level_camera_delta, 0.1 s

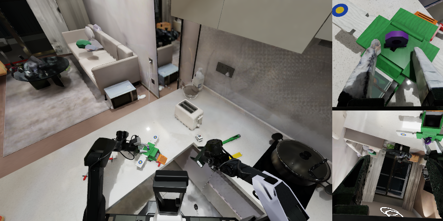R 159 720 372, -43 67 61, -68 21 -71, 65. L -148 874 486, 84 50 20, 20 7 -98, 44. Camera 966, 0 72 70, 100 0 0

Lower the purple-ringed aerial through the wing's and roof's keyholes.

R500500500500500500499 L507496498501503498502
